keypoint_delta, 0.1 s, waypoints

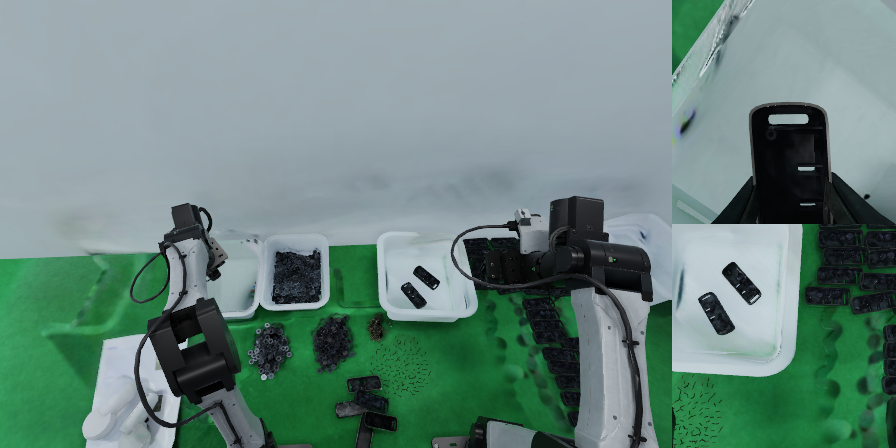R 336 577 344, -3 87 49, 100 1 3, 98. L -341 762 469, -21 92 33, 73 -8 68, 30. Camera 884, 0 78 63, 100 1 0

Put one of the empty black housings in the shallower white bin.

R500500500495500500504500500 L482584535497511462542506500
